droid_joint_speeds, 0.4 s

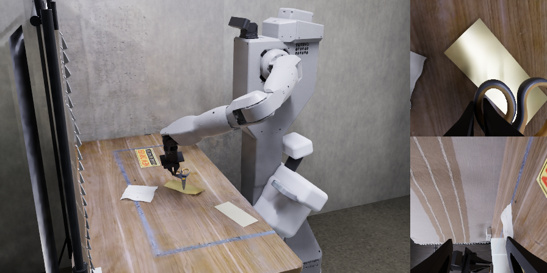R joints 29 -12 0 116 -99 -17 4, 458 -183 132, 93 37 0, 0 0 -100, 54. L joints 79 50 -107 -94 28 28 56, 533 161 94, -15 -29 -95, -99 11 12, 9. Camera 957 1766 874, -32 -88 -34, -94 34 0

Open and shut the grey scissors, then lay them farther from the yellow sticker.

[0.00, 0.00, 0.00, 0.00, 0.00, 0.00, 0.00, 0.39, -0.12, 0.04, 0.14, 0.09, -0.52, -0.65, 0.45, 1.00]
